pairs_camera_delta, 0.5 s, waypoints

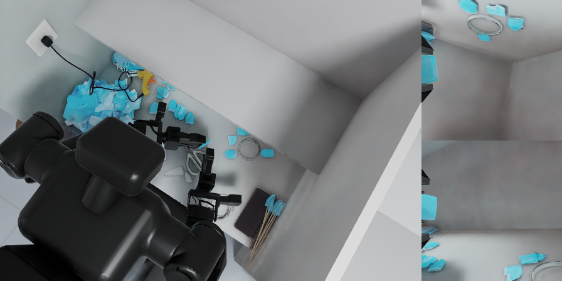R -8 49 1307, 10 -90 43, -20 40 89, 50. L -36 4 1317, 98 11 18, 21 -39 -90, 31. Camera 1431, 0 -25 -97

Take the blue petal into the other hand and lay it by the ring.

R: position x=+4 y=-33 z=+12 rotation rx=+0.5 ry=-0.4 rz=+0.0 grip=+1 | L: position x=+0 y=+0 z=+0 rotation rx=+0.0 ry=+0.0 rz=+0.1 grip=-31
